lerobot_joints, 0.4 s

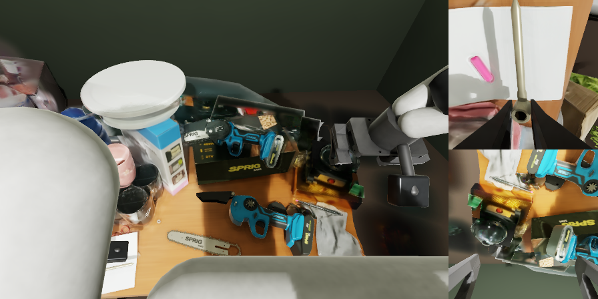R joints 50 99 100 -141 18 -49 -89, 346 -192 340, 30 -1 -95, 2 100 -1, 89. L joints -29 93 -78 -113 -1 16 -21, 236 384 42, 6 -4 -100, -98 -19 -5, 17. Torso joints 640. Base. Camera 63 61 655, 70 0 -72, 0 -100 0
{"right_j1.pos": 50.4, "right_j2.pos": 99.1, "right_j3.pos": 99.6, "right_j4.pos": -141.0, "right_j5.pos": 18.3, "right_j6.pos": -49.5, "right_j7.pos": -88.9, "right_grip.pos": 99, "left_j1.pos": -29.2, "left_j2.pos": 93.1, "left_j3.pos": -78.5, "left_j4.pos": -113.0, "left_j5.pos": -0.7, "left_j6.pos": 15.7, "left_j7.pos": -20.8, "left_grip.pos": 19, "t1.pos": 640.0, "forward.pos": 0.0, "left.pos": 0.0, "turn_left.pos": 0.0}

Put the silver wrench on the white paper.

{"right_j1.pos": 50.4, "right_j2.pos": 99.1, "right_j3.pos": 99.6, "right_j4.pos": -141.0, "right_j5.pos": 18.3, "right_j6.pos": -49.5, "right_j7.pos": -88.9, "right_grip.pos": 99, "left_j1.pos": -26.7, "left_j2.pos": 89.8, "left_j3.pos": -77.4, "left_j4.pos": -109.4, "left_j5.pos": -0.7, "left_j6.pos": 15.2, "left_j7.pos": -19.6, "left_grip.pos": 0, "t1.pos": 640.0, "forward.pos": 0.0, "left.pos": 0.0, "turn_left.pos": 0.0}
